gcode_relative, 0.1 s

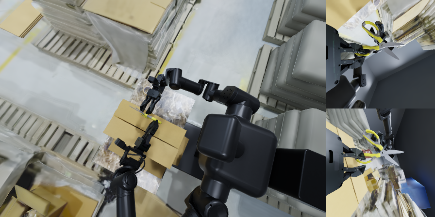R 436 -21 426, 5 100 -4, 96 -6 -27, 21. L 332 1 506, -11 -99 -1, -52 5 85, 10. Camera 248 92 1204, 11 -24 -96, -91 -41 0

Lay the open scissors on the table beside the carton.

T1 G91 G1 X-0.6 Y-5.2 Z-0.1 A0.0 B0.0 C0.0 S22.7
T2 G91 G1 X0.0 Y0.0 Z0.0 A0.0 B0.0 C0.0 S0.0
